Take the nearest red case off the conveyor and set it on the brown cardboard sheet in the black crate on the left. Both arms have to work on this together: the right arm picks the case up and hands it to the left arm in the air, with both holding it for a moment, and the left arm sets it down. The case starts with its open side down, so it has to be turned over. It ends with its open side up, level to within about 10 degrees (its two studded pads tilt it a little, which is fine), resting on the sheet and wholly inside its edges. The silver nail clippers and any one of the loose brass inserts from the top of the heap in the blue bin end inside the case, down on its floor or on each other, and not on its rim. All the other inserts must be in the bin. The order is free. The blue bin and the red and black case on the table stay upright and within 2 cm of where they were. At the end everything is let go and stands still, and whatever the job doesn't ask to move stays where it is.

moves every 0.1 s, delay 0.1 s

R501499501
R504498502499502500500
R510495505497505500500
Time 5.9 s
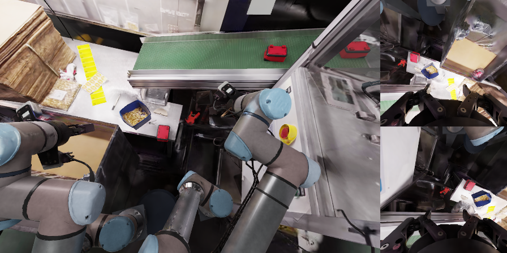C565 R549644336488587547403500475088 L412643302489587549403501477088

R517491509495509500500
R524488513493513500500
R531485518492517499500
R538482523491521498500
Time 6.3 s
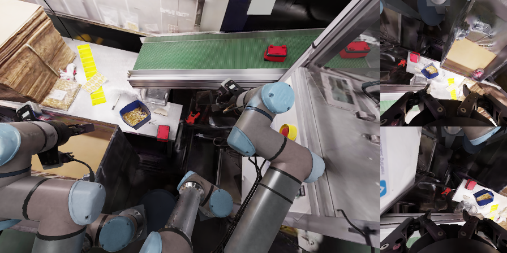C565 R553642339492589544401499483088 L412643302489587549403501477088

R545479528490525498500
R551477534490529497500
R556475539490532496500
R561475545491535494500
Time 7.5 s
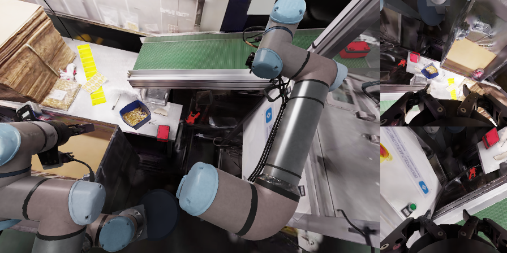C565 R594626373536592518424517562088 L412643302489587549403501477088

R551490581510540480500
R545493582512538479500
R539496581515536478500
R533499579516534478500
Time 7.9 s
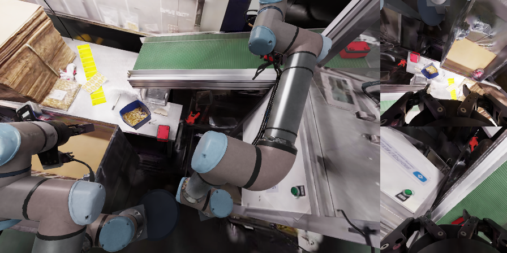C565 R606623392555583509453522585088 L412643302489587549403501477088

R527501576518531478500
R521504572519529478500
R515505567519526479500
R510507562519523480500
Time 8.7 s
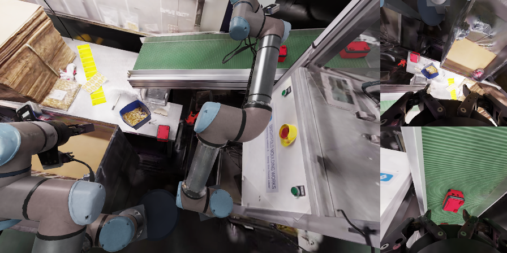C565 R615624424581559499500501600088 L412643302489587549403501477088

R498507528511509490500
R498505520508506493500
R498504513505503496500
R499502508503502497500
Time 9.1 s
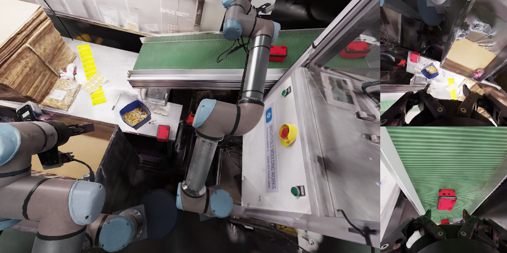C565 R615626431586551498508491599088 L412643302489587549403501477088

R499502504
R499501503
hold
hold
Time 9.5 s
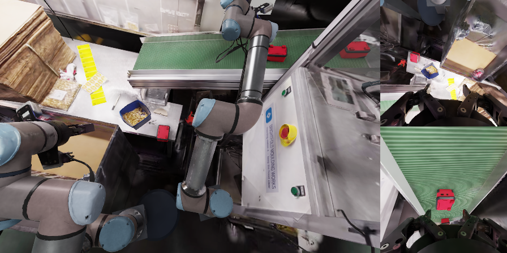C565 R615626433587550498509489599088 L412643302489587549403501477088

hold
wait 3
R502502499 L503498501498496496500
R504504500499501501500 L507496501495493492500
R504505500 L509495502494491490500
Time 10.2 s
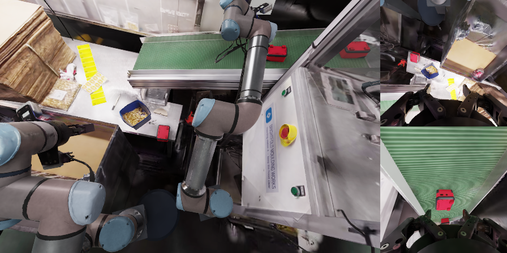C565 R615627433587549498509489599088 L412642303489587548403502476088

R506506499499502501500 L511494502492488487500
R507508499 L513493503491487486500
R507508499500503500500 L512493503491487486500
R507508500 L513493503491487485500
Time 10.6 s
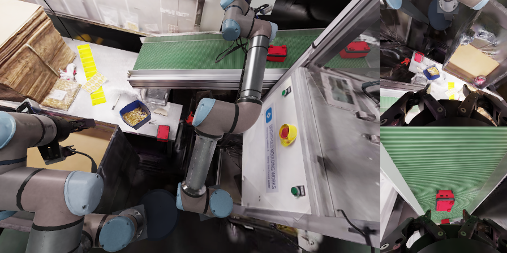C565 R616628433587550497510489599088 L415641303494590542406509467088

R507508500500503500500 L513492503491486485500
R507507500 L512493502491487486500
R507507500499503500500 L513492503491486485500
R507508500 L513492503490486485500
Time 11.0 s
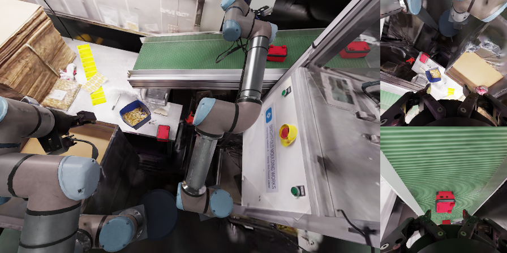C565 R617630433587550495512489599088 L418639304502594534413518455088

R507507500 L513492503491487486500
R507508500499503501500 L513492503491487485500
R507508500 L513492503491486485500
R507507499 L512493503491487486500
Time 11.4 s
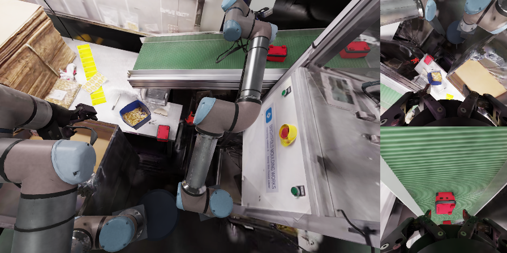C565 R618631434586550493514490599088 L421638304509595528420524445088

R507508499500503500500 L513492503491486485500
R507508499 L513492503491486485500
R507507499 L513492503491487486500
R507507499500502500500 L513492503491487485500
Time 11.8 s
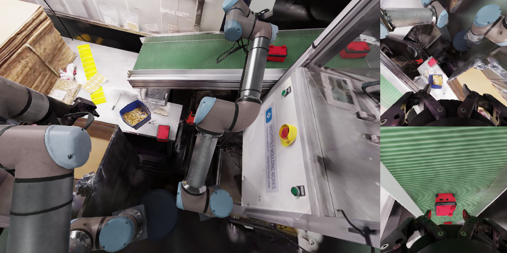C565 R620633434586550491516490598088 L424636305519596522432529433088

R508507499 L514492503490486485500
R507507500500502501500 L513492503491487486500
R508507499 L513492503491487486500
R508507499500502501500 L513491503491486485500
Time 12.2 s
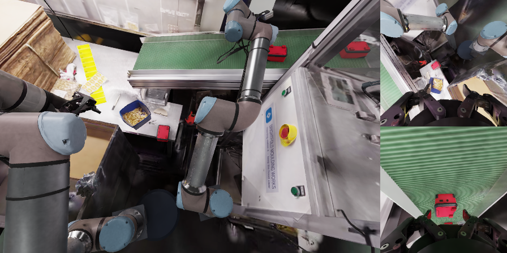C565 R621635434586550490517490598088 L427634306528594518442531425088

R508506499 L512492503491487486500
R508507498500502500500 L513492503491486485500
R509507498 L513491504491486485500
R508506498 L513492504491487486500
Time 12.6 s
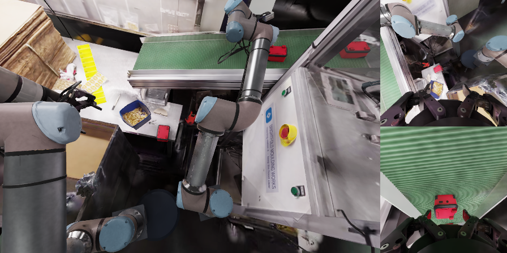C565 R622636434586551489518490598088 L430632306537592515454532417088

R509506498 L513491504491487485500
R509504497500502500500 L513491504491486485500
R509502497 L512492503491487486500
R509501497 L513492503491487485500
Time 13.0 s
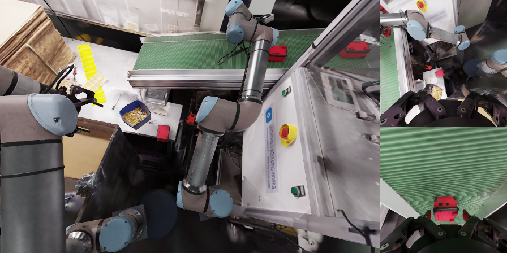C565 R624638433585551488519490598088 L434630307548587513470530409088

R510503497 L513491503490486485500
R509505498 L513492504491487486500
R510506498 L513491504491487485500
R509505497 L513491504491486485500
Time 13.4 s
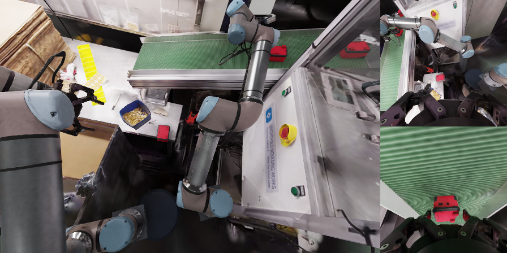C565 R626639433585551488520490597088 L437628308557582512483526405088

R509502497 L512492504491487486500
R509501496500501500500 L512493504491487486500
R508502497 L511494503491488487500
R508501497 L511494503492489488500
